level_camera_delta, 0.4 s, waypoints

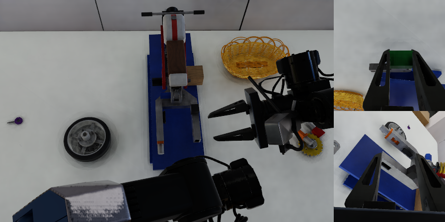R 97 523 230, -96 22 -15, -25 -63 73, 43. L 57 634 117, 8 98 20, -99 9 -8, 28. Camera 684, 0 89 45, 100 0 0

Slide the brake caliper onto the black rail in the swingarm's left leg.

R500500500500500500501 L502438503492453462472
